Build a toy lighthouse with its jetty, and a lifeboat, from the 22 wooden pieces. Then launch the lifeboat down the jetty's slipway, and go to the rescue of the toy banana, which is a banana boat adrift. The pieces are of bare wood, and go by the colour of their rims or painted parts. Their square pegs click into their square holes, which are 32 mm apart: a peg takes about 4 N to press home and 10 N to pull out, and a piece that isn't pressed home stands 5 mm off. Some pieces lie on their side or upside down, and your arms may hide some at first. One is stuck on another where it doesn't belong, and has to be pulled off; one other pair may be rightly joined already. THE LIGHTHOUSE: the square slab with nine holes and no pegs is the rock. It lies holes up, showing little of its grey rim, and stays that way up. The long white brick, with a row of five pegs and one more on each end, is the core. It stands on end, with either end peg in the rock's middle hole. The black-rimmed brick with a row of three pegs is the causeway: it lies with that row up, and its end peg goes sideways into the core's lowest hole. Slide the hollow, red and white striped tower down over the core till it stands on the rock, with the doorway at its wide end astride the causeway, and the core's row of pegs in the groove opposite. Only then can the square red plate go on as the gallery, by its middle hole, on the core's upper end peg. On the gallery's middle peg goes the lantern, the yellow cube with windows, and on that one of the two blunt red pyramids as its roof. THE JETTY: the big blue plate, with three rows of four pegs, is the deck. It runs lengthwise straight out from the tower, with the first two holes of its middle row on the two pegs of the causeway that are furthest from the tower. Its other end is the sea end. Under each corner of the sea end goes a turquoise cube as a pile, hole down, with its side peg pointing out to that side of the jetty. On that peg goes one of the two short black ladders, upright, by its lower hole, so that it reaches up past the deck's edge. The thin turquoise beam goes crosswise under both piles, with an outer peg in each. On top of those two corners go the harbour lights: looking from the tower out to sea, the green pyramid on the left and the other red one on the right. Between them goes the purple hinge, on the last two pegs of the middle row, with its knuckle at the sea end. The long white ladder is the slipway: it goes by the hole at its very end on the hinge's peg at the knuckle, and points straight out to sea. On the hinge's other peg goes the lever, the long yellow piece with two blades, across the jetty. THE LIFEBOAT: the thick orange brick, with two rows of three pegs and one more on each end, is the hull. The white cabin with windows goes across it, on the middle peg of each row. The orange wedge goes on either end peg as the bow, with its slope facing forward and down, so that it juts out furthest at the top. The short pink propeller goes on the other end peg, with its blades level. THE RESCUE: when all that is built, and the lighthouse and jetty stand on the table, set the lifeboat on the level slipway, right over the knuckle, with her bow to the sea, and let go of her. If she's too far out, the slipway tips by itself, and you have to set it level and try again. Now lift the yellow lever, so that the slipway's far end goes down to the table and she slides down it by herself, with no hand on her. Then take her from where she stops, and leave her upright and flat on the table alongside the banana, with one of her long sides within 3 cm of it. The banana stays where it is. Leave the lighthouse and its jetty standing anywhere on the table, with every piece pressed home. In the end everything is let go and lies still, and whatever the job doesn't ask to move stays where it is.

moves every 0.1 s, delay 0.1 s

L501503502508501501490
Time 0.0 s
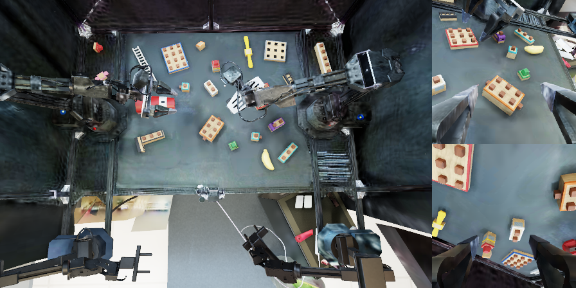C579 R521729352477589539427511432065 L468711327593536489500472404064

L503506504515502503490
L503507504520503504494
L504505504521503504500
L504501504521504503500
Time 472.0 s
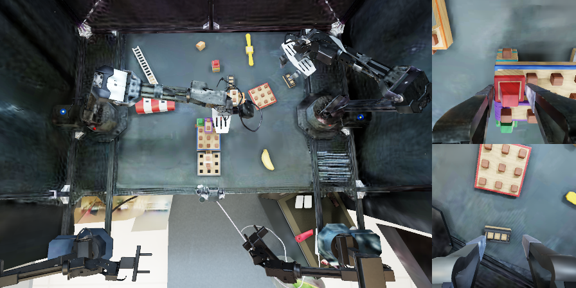C579 R574732373495600502440495580047 L499739319494600498503498400030

R503512498496500496500 L499504497
R502511499496500496500 L499501498
R503512498496500496500 L500499497
R503511498496500496500 L500498497
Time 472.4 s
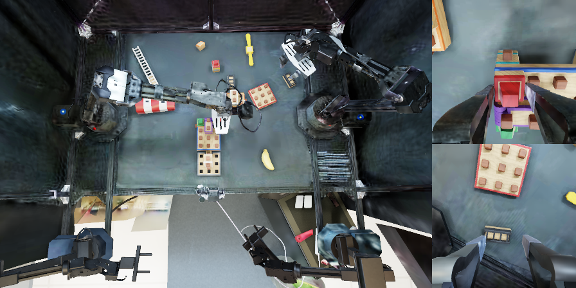C579 R574732373495600502440495580047 L498741319494600498503498400030

R503512498495500496500 L500498498
R503511498496499496500 L500497497
R503512498496500496500 L500498497
R503511499496500496500 L500498497
R503511498496500496500 L500497497
R503512498496500495500 L501496497
R502511499496499496500 L500498498
R503511499496499496500 L500498499
R503511499496500496500 L500497498
R503512499496500496500 L501497498
R503512499496500495500 L501496498
R503512498496500495500 L497497499500503501490
R503511499496499496500 L494497498500504503490
R502511498496499496500 L493499499500504504490
R502511499496500496500 L496498498
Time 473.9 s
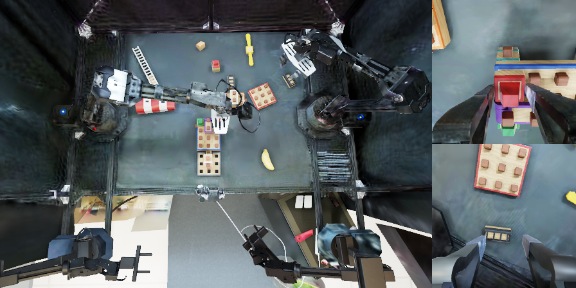C579 R574732373495600502440495580047 L496741320491600498500498400030

R502511498496499496500 L499501498
R503511498496500496500 L499501498
R503511498496500496500 L499502498
R502511499496499496500 L499502498
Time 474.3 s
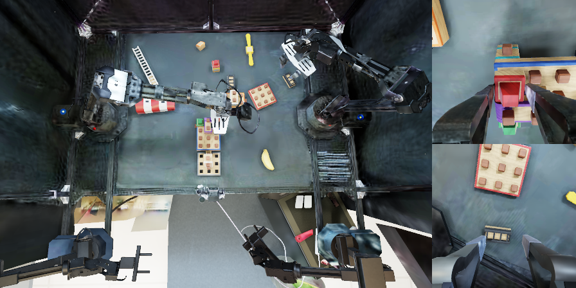C579 R574732373495600502440495580047 L496742320490600498499498400030

R503512497495499496500 L499501497
R503511498496500496500 L499502498
R503511498496500496500 L499502498
R502511499496500496500 L499501496
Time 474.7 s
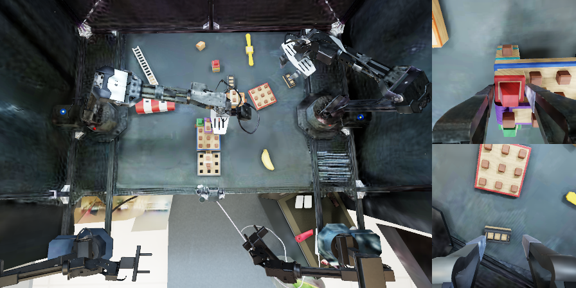C579 R574732373495600502440495580047 L496742320490600498499498400030

R503511498496499496500 L499503498
R503511498496499496500 L498503497
R503511499496499495500 L498508498500501502490
R503511499496500496500 L498513498
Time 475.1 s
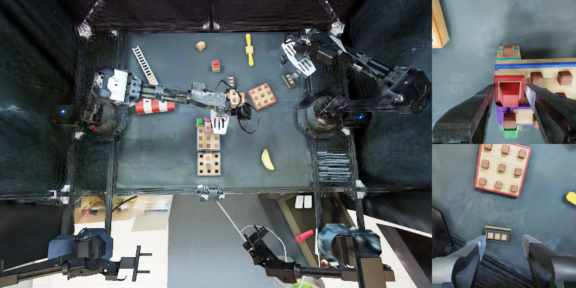C579 R574732373495600502440495580047 L496742320491600498499498400030

R503511499496500496500 L498514498
R503511499496500496500 L497515497500501503490
R503511498496500496500 L495516497500501504490
R502511499496500496500 L495513497500501503490
R503511499496500496500 L496511498
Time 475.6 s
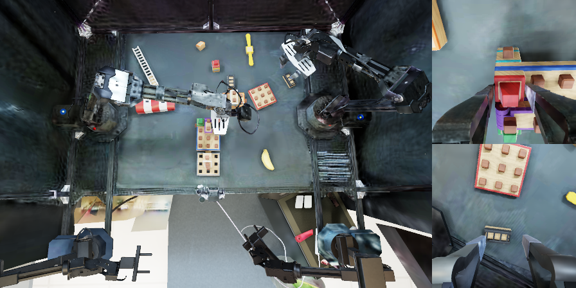C579 R574732373495600502440495580047 L496744319491600498500498400030

R503511498496500496500 L496510499
R503511498496500496500 L495511499500501503490
R503511498496500496500 L496510498500501503490
R503512498496500496500 L495511498500501503490
R503511499496499496500 L496510498500501503490
R503511499496500496500 L495511499500501504490
R502511498496500496500 L498505499500501502490
R503511498496500496500 L498500498500501501490
R503511498496499496500 L499500497
R503511498496499496500
R502511499496500496500
R503512498496500496500
R502511498496500496500 L499500498
R503511498496500496500 L498501499
R503512498496499495500 L499501498
R503511498496500496500
R503511498496500496500
R503511499496500496500
R502511499496500496500
R503511498496500496500
R502511498496500496500
R503512498496499495500
R503511498495500496500 L500495499501500497490
R503512498495500496500 L502491499502500493490
R503511498496499496500 L500498500502500495490
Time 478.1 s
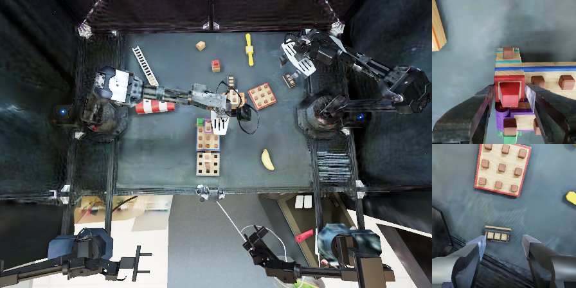C579 R574732373495600502440495580047 L496744319492600499499499400030

R502511498496499496500 L499505499501500498490
R503511499496500496500 L498507500
R503511499496500496500 L497510499500499501490
R503511499496500496500 L496513499500499502490
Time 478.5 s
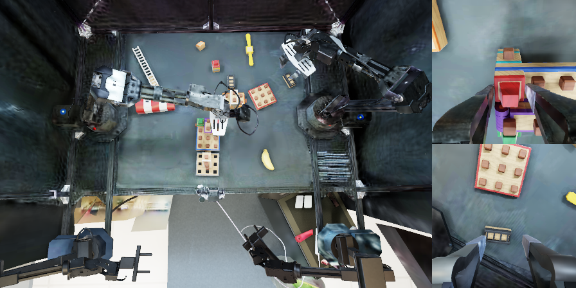C579 R574732373495600502440495580047 L496745319494600499498499400030

R503511499496500496500 L496512500
R503511499496500496500 L496512500
R502511499496499496500 L496512501
R503511498496500496500 L495512500
R503511499496500496500 L496511500
R503512499496500495500 L497511500
R503512498496499495500 L496511500
R503511498496500496500 L496512500
R503511498496500496500 L499504500501499500490
R503511498496499496500 L501498500500499499490
R503511498496500496500
R502511498496500496500
R502511499496500496500
R503511499496499496500
R502511498496499496500
R502511498496500496500
R502511499496500496500
R503512499496500496500
R503511498496499496500
R503511498496500496500
R503511498496500496500
R502511498496500496500
R502511499496499496500
R503511498496500496500
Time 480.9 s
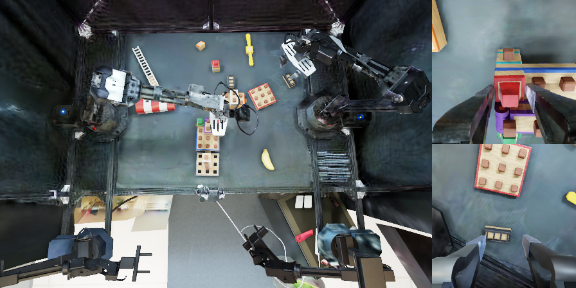C579 R574732373495600502440495580047 L496745319494600499499499400030

R503511498496499496500
R503511498496500496500 L501492500500500499490
R503512498495500496500 L503483499
R502511499496500496500 L503480499
R503512498496500496500 L503481501
R503512498496499495500 L505484501500500496490
R503512498496499495500 L506485502500500496490
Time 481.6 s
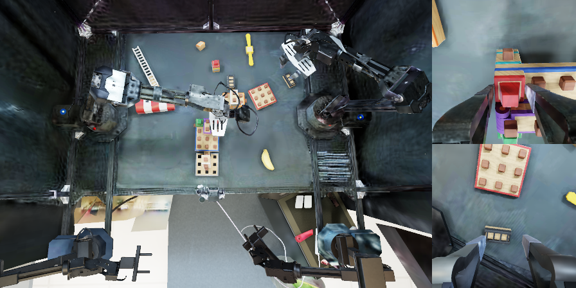C579 R574732373495600502440495580047 L495743319492600499499499400030

R503511499496499496500 L506486502500500496490
R503511499496500496500 L505486503500500496490
R503511498496500496500 L506485502500500496490
R502512498496500496500 L506485502500500496490
R502511499496499496500 L505486503500500496490
R503511498496500496500 L506485504500500496490
R503512498496500496500 L506486502500500496490
R502511499496500496500 L506486503500500496490
R503511498496500496500 L506486503500500496490
R503512498495500496500 L505486503500500496490
R502511499496499496500 L506485502500500496490
R503512498496500495500 L505486502500500496490
R503512499496500496500 L505485502500500496490
R503511498496500496500 L505486502500500497490
R503512498495500496500 L505485502500500496490
R503511498496500496500 L506486502500500496490
R503511499496500496500 L506486503500500496490
R503511499496499496500 L505486503500500496490
R503512498496500496500 L505485502500500496490
R503511499496500496500 L506486503500500496490
R502512498496499496500 L505486503500500496490
R503511498496500495500 L506485504500500496490
R503511498496499496500 L505486503500500497490
R503511498496500496500 L506485502500500496490
R503512498496500496500 L505485502500500496490
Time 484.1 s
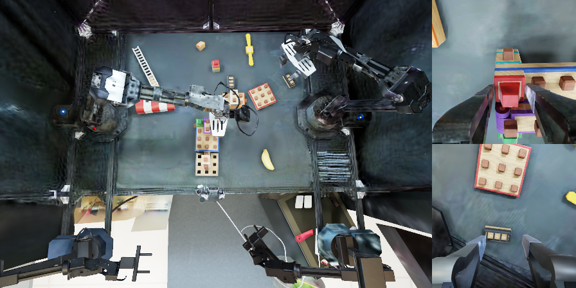C579 R574732373495600502440495580047 L495743319492600500499500400030

R502511498496499496500 L505486503500500496490
R503511498496500496500 L506485502500500496490
R506513499497491496506 L505494504499499497490
R511513500498483497506 L504502505499500498490
R514514502499479498500 L503503506
R515514502499480498500 L502504504
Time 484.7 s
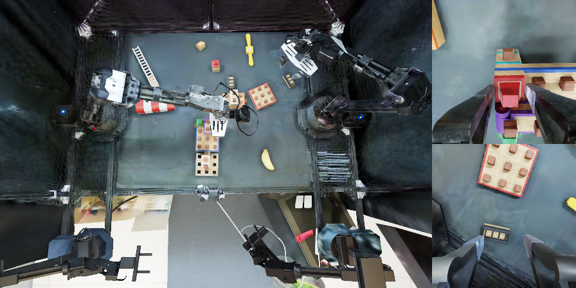C579 R576733374493600504428493569052 L496744319493600499498499400030

R516516501499480498500 L502499505500499499514
R515515501500480498500 L502499504500499500509
R515515501500481498500 L503486505500500498500
R515514500500480498500 L504472502499500497500
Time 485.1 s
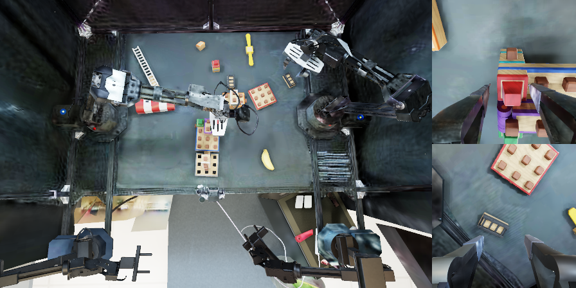C579 R580734376491599507413488547052 L496745319493600499499499400038

R513514501500480498500 L497461506500499498500
R513514500501481498500 L491453512501499497500
R509513499499488497500 L494463510501499497500
R510513499499489497500 L487468515501498498500
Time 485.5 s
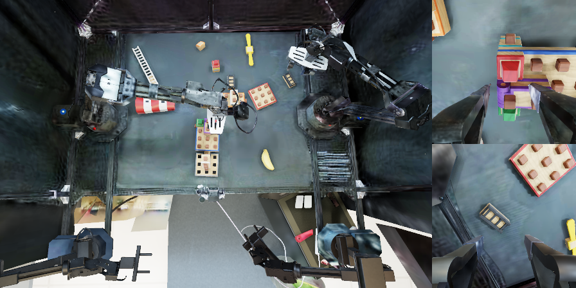C579 R584735377488599511404486526052 L493735320492600500499499400038

R510513500499486497500 L479473520500496499500
R509513500499488497500 L480475522500496499500
R510514499499488496500 L476476523501495499500
R509513498500486497500 L473477522500496500500
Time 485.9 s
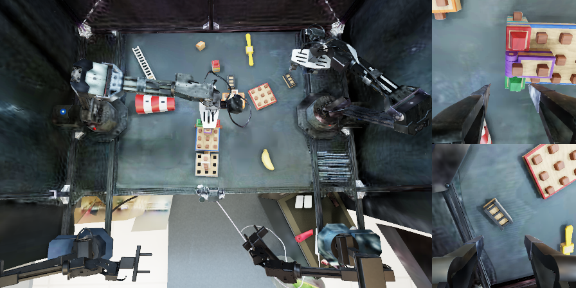C579 R586735378487598514402486510052 L486729323491600500502500400038

R509513499499488497500 L475479520501496500500
R510513499500486496500 L486485515501497499500
R511514498500483496500 L494491511
R512516498501481495500 L499495508
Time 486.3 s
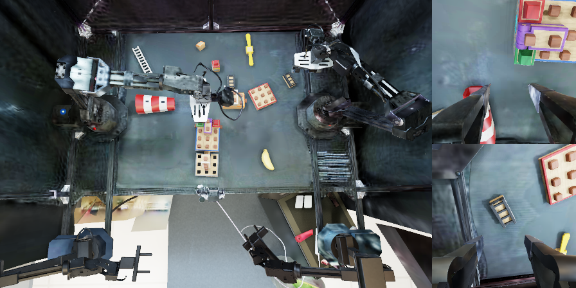C579 R589736379486597518401488489052 L479725326491600500504500400038

R513516499501482495500 L500495507
R512515499502481495500 L501494507
R512515498501481495500 L501495507
R510519498499486495500 L501495507
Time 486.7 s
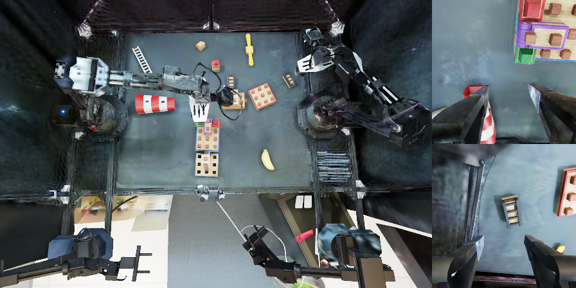C579 R592737380485596523407494464052 L479725326491600500504500400038

R506521499497493496500 L501494507
R503521498496496497500 L501494508
R503521498495496497500 L501494507
R504520498495496497500 L501494508
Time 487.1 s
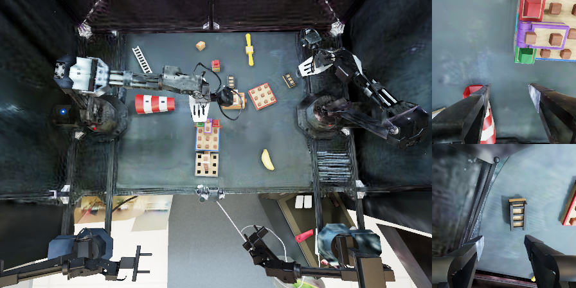C579 R593740381485596524410497457052 L479725326490600500504500400038

R504520498495497497500 L501495507
R503520497495497497500 L501495507
R503517496495498497500 L500495507
R503515496495499498500 L500496507
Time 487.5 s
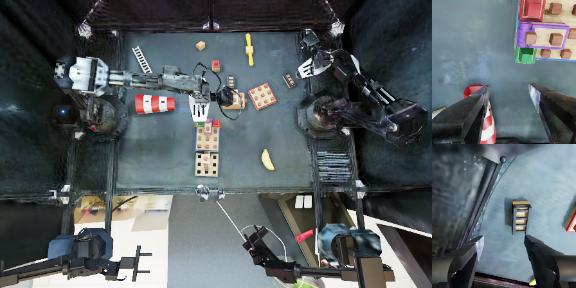C579 R593743382486596525411499454052 L479724327491600500504500400038

R502512496495499498500 L501498504
R502512496494500498500 L502498502
R502512496494500498500 L501498500
R502512496494500498500 L501498500
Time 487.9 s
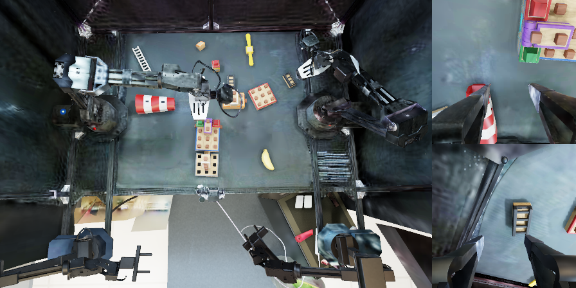C579 R593743382486596525412499453052 L479724328491600500505501400038

R502511496494500498500
R502511496495501498500
R502511495495500498500
R501510496495500498500
R501511496494500498500 L501498500
R501511495494500498500
R502511496495500498500
R502511496494500498500
R502511496495500498500
R502511495494500498500
R502510496495500498500
R502511496495500498500
R502511496494500498500
R502511496494500498500
R502511496495500498500
R495522492494499497500
R489530489494498497500
